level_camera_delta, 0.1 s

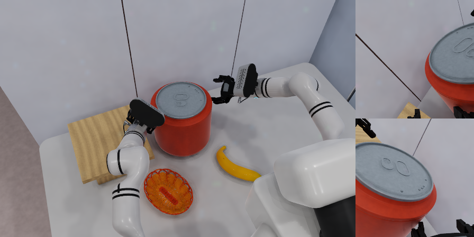R 124 822 744, -66 57 49, 25 -45 86, 61. L -116 824 626, 1 58 82, 83 45 -33, 61. Camera 998, 0 80 60, 100 0 0

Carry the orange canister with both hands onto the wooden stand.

R481484490499497505501 L518477511505503497501
